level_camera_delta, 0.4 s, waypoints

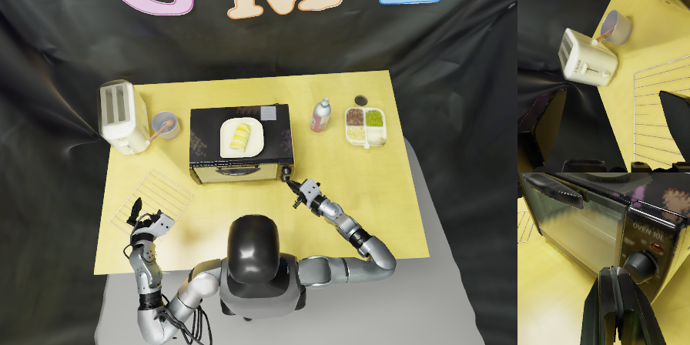R 93 970 308, -71 27 65, 68 1 74, 0. L -345 919 217, -12 39 91, 49 82 -29, 76. Camera 1149, -1 94 34, 100 1 0

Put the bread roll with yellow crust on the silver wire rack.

R500500500500500500500 L495487501501499503501
